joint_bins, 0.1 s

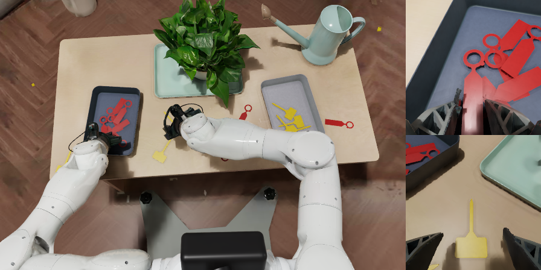R joints -13 -77 -16 -81 107 25 -35, 492 123 67, 46 38 -80, 63 -77 0, 65. L joints 76 -22 -50 -98 -92 26 34, 455 392 25, 58 11 -81, 17 -98 -1, 27. Camera 74 30 1177, 31 0 -95, -1 -100 0

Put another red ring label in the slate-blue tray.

124 125 126 134 125 125 131 204 127 132 126 124 123 134 129 114
